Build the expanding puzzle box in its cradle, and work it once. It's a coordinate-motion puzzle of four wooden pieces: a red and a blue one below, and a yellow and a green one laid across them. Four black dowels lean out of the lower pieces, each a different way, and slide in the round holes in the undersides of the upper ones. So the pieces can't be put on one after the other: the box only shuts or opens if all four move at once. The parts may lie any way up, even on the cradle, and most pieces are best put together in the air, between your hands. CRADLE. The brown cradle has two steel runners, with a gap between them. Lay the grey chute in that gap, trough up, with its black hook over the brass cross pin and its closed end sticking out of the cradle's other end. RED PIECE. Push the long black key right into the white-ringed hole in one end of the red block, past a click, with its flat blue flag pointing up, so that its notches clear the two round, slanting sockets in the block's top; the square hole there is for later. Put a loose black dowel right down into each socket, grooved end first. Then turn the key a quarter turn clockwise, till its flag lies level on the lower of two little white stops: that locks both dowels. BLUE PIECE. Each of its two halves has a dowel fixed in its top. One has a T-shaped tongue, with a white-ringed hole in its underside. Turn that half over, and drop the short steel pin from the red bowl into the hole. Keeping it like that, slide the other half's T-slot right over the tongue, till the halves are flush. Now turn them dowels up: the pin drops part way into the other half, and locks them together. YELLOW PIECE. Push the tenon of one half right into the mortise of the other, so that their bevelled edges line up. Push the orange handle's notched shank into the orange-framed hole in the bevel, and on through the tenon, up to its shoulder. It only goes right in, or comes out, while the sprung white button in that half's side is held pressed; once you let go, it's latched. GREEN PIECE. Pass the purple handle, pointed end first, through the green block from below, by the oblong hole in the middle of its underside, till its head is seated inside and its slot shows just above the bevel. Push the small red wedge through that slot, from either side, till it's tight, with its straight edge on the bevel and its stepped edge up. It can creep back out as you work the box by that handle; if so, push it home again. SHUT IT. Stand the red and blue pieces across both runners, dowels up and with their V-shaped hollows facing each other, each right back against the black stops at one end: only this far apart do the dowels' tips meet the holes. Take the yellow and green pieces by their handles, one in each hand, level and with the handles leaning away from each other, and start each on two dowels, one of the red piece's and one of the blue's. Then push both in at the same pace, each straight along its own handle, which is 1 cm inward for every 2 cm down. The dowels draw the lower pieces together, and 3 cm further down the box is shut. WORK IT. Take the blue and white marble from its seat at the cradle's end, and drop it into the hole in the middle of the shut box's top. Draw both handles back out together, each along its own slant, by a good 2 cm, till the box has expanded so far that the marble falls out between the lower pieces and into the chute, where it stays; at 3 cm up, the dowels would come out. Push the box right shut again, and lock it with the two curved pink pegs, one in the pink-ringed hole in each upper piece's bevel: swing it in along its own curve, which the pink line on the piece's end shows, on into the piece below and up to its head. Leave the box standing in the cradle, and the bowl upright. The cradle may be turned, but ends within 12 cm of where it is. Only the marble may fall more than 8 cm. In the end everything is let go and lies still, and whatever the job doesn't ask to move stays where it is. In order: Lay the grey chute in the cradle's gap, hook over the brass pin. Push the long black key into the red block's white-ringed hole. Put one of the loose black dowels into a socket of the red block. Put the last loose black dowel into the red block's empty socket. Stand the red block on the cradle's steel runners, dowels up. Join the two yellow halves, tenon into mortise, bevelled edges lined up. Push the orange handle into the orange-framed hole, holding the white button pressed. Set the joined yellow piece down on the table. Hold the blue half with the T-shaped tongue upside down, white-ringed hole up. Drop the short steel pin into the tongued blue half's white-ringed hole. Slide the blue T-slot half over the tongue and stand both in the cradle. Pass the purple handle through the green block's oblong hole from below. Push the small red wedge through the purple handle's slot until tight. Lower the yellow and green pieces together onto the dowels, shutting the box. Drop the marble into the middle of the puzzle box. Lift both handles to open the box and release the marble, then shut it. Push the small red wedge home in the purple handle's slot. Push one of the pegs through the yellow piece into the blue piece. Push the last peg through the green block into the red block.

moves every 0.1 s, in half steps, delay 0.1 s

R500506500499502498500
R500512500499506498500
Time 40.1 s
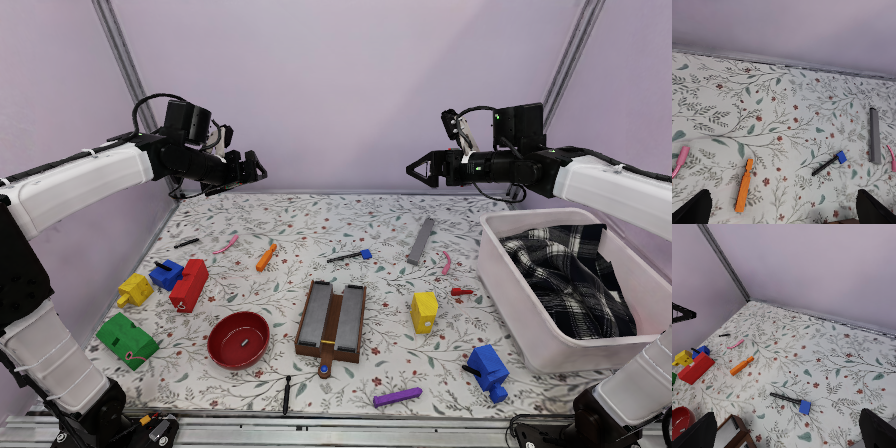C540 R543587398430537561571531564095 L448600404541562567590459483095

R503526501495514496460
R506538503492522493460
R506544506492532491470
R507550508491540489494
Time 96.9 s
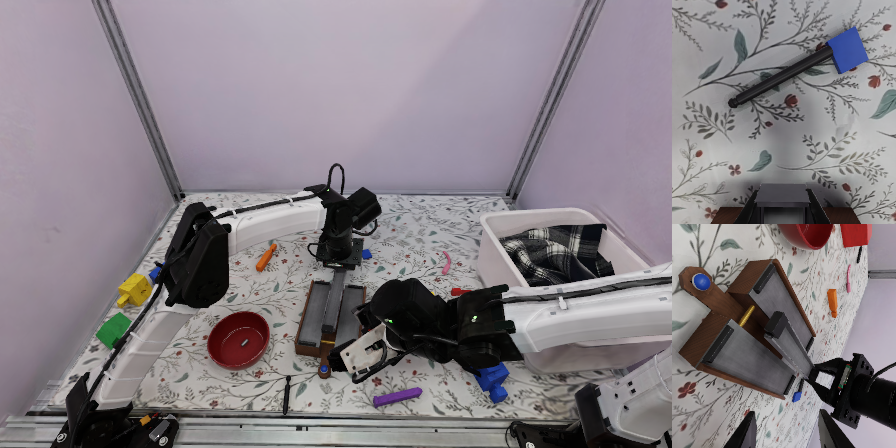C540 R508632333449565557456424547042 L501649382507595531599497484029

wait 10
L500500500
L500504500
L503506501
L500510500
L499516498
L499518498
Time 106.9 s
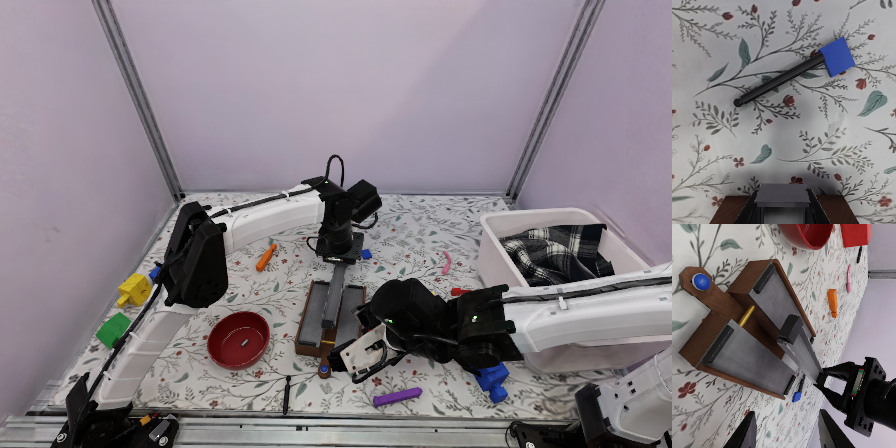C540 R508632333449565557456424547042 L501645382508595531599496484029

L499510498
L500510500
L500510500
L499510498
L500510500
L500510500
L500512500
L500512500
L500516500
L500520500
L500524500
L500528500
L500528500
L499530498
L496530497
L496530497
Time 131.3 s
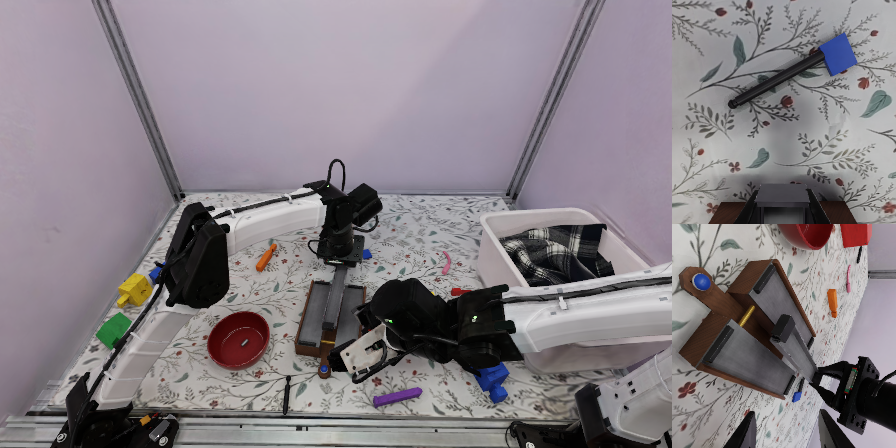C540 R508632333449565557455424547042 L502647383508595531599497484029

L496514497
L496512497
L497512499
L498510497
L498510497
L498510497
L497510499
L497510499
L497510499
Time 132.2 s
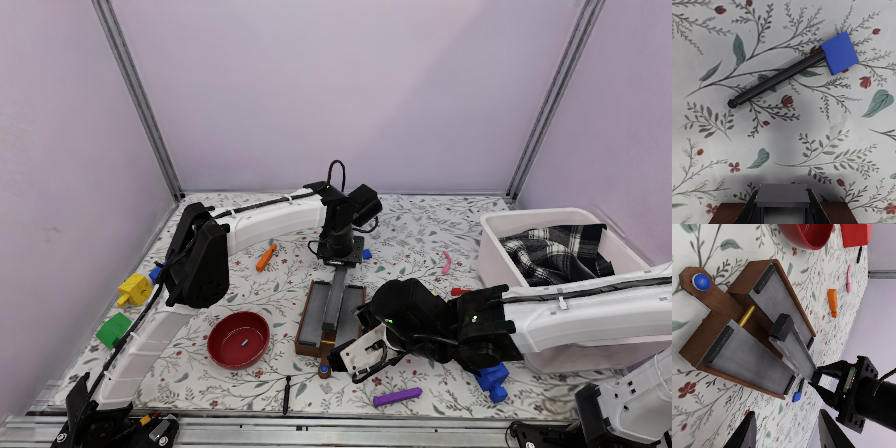C540 R508632333449565557455424547042 L502647382508595531599497484029

L499510498
L499510498
L499508498
L499508498
L499508498
L499508498
L497508499
L497506499
L497506499
L499504498
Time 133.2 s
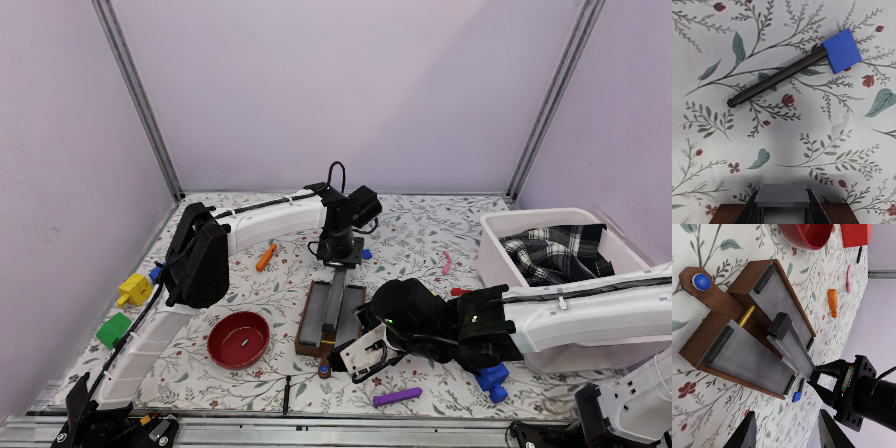C540 R508632333449565557455424547042 L501648382508595531599497484029

L499504498
hold
hold
hold
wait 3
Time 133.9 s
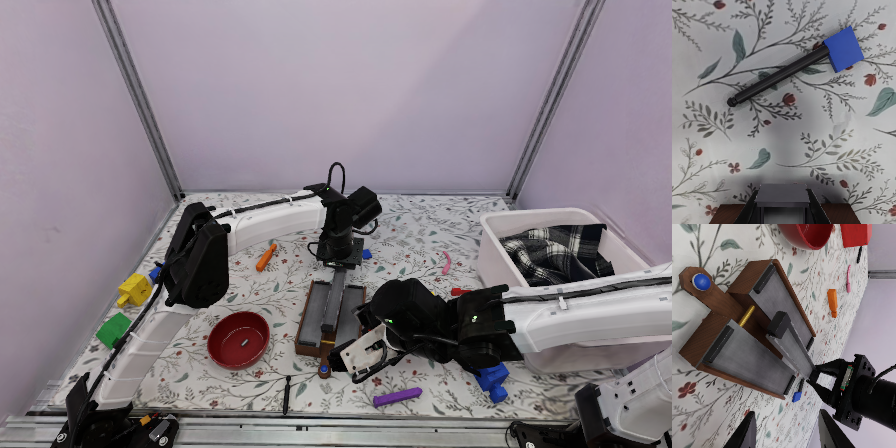C540 R508632333449565557455424547042 L501649382508595531599497484029

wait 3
L500502500
L497504504
L494504506500498500490
L492506507
L493506508
L491506509
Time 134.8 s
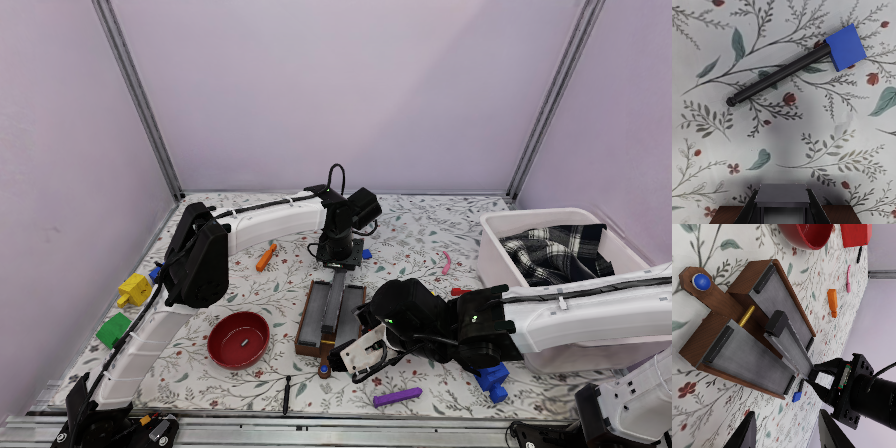C540 R508632333449565557455424547042 L501649382508595531599497484029

L492506511
L491508512
L492506511
L498506508
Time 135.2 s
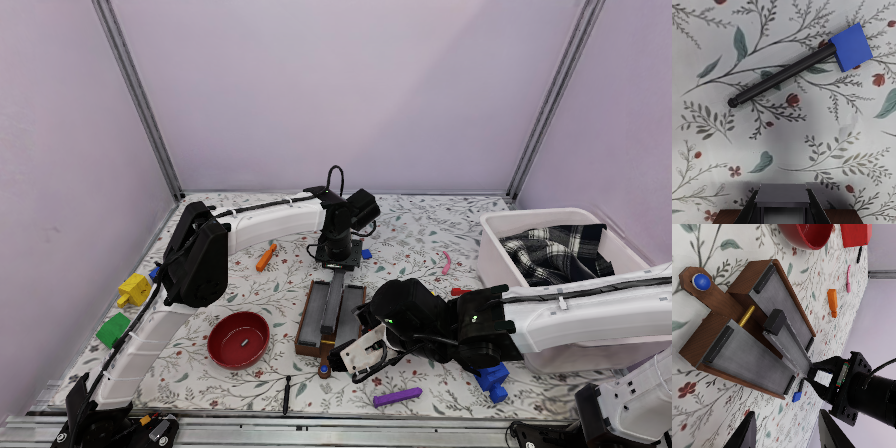C540 R508632333449565557455424547042 L501650383508595531599497484029

L502506503
L505504502
L507504501
L510504501
L511504503
L511506503
L513506502
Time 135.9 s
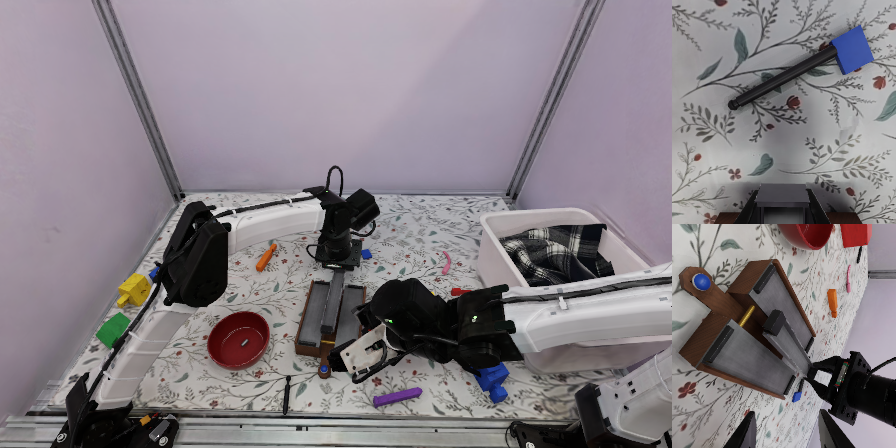C540 R508632333449565557455424547042 L501651383508595531599497484029

L507512501
L507514501
L501518502
L496518505
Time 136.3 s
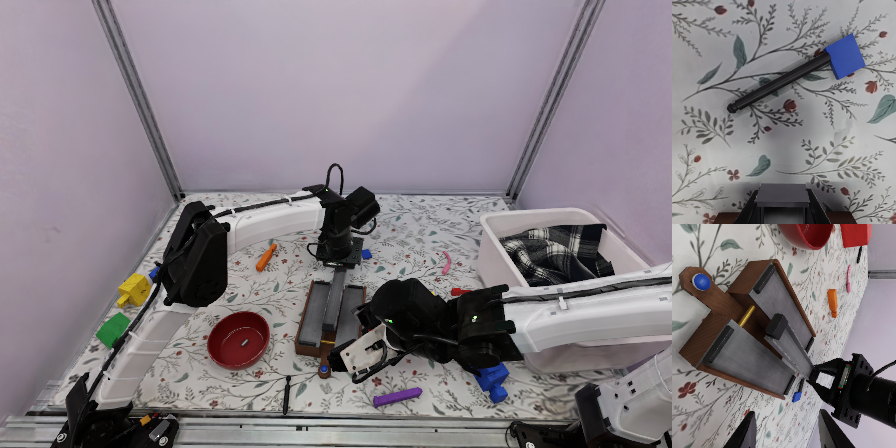C540 R508632333449565557455424547042 L501649383509594532599496484029

L493518504
L491518505
L492520502
L490520503
L492516502
L496512505
L501510502
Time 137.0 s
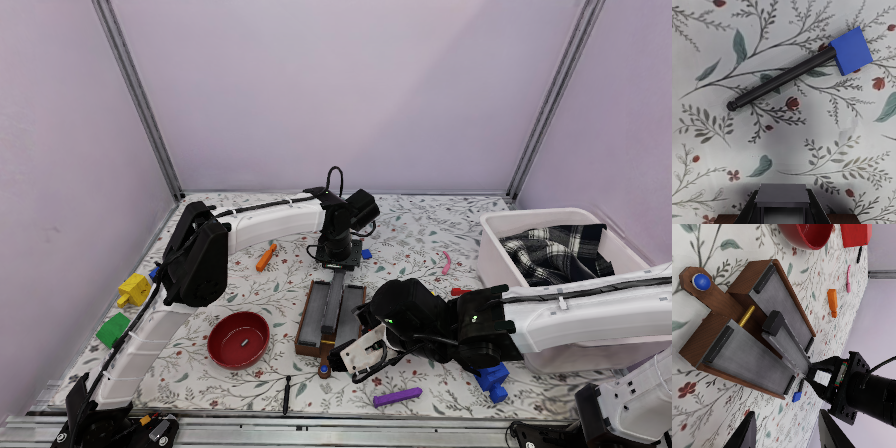C540 R508632333449565557455424547042 L501651383508595531599497484029

L504510500
L509510500
L511510499
L510512501
L510512501
L506516503
L503520505
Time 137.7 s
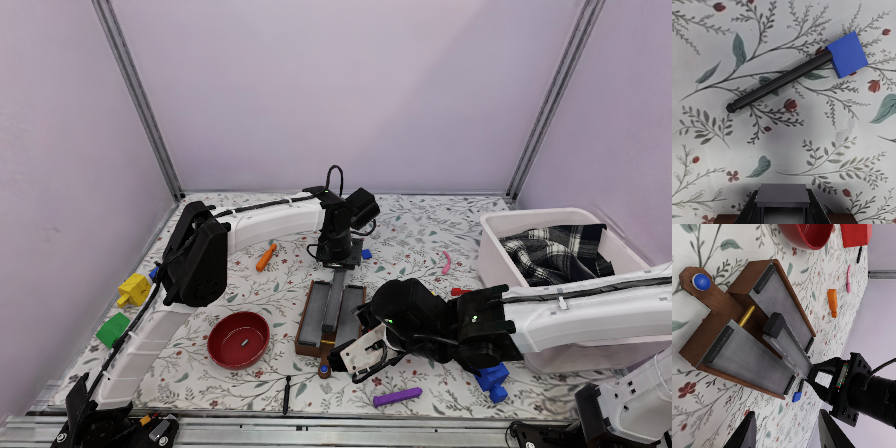C540 R508632333449565557455424547042 L501650383509594532599496484029

L498522505
L498524505
L498528505
L498530505
L498534505
L498538505
L497538504
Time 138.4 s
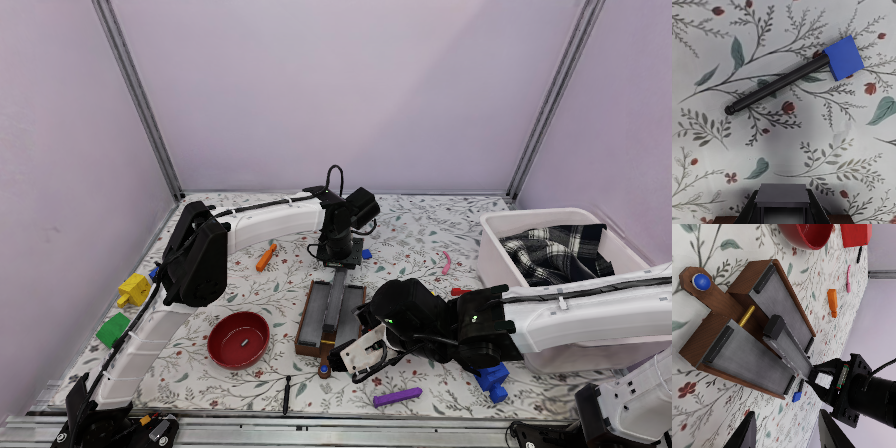C540 R508632333449565557455424547042 L502650384510594533599495484029

L495540503497500506490
L494540501497500506490
L494540501497500506490
L494538501497500506490
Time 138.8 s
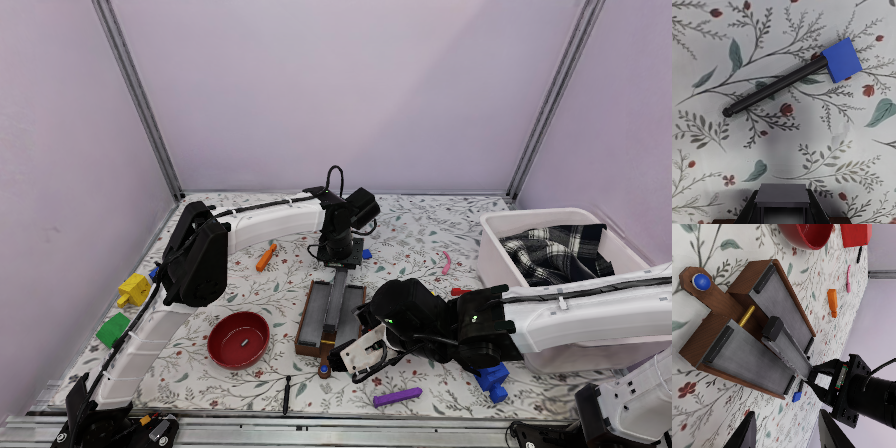C540 R508632333449565557455424547042 L502650384510594533599495484029

L495534503497500506490
L495532503497500506490
L495532503497500506490
L495532503497500506490
L495532503497500506490
L494532501497500506490
L495532503497500506490
L494532501497500506490
L495532503497500506490
L495532503497500506490
L494532501497500506490
L494532501497500506490
L495532503497500506490
L494532501497500506490
L495532503497500506490
L495532503497500506490
L495532503497500506490
L494532501497500506490
L495532503497500506490
L497530502496500505490
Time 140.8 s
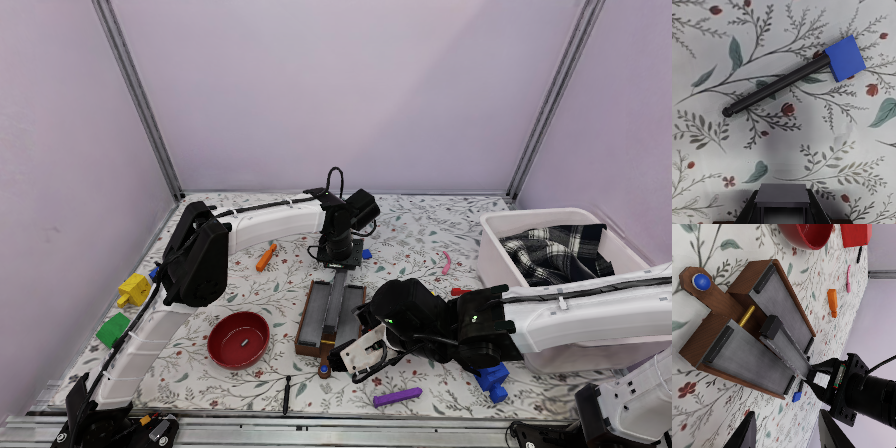C540 R508632333449565557455424547042 L502651384510594533599495484029

L496530500
L498526501
L498522501
L498522501
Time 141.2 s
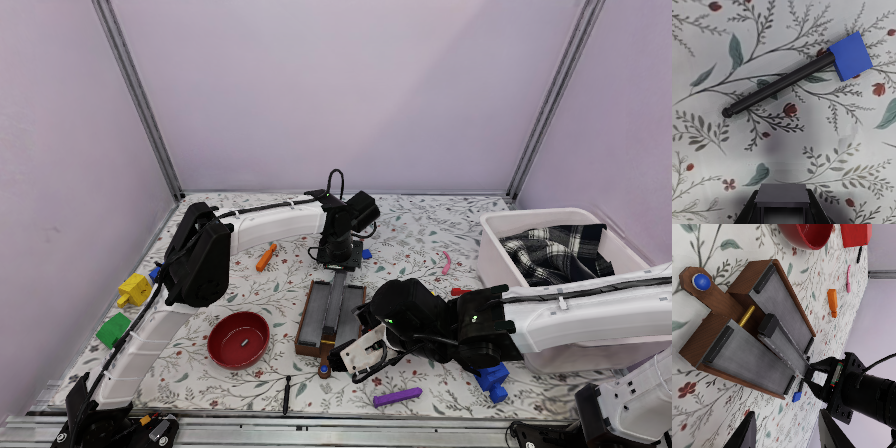C540 R508632333449565557455424547042 L501652384509594533599496484029

L498518501
L497516499
L500510496
L502504495
L502496492
L501486490
L500480491
L499474489
L500474491
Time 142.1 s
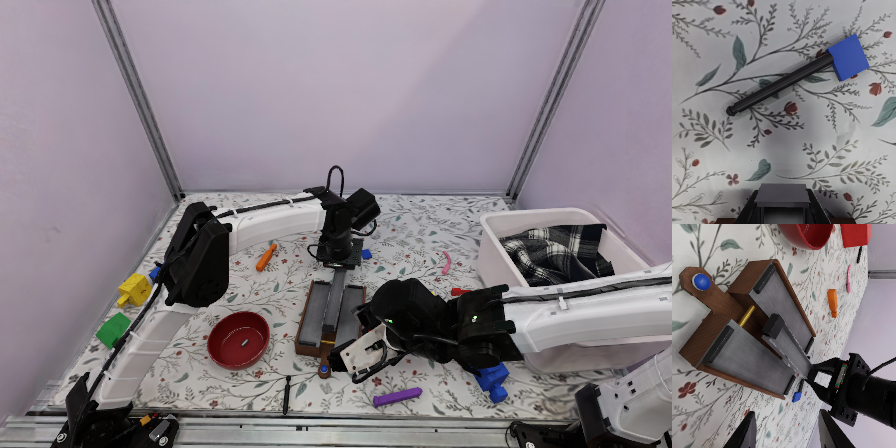C540 R508632333449565557455424547042 L501650384508594532599497484029

L500476491
L501478493
L501484493
L502486492
